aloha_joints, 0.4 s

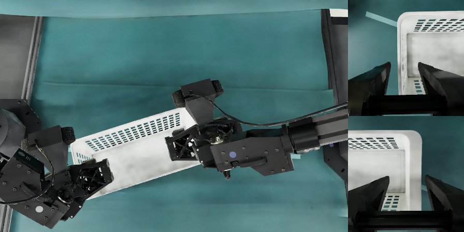R joints 11 13 10 -27 64 94, 3 -36 129, 39 16 -91, 32 -95 -3, 51. L joints -33 -1 30 16 79 -147, -90 221 121, 39 12 -91, 32 -95 1, 39. Camera -164 5 810, 29 2 -96, 2 -100 -1
[-0.569, -0.009, 0.531, 0.273, 1.385, -2.563, 0.57, 0.198, 0.234, 0.177, -0.477, 1.115, 1.646, 0.76]

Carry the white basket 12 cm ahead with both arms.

[-0.571, 0.011, 0.552, 0.275, 1.371, -2.577, 0.56, 0.196, 0.258, 0.198, -0.476, 1.103, 1.649, 0.75]
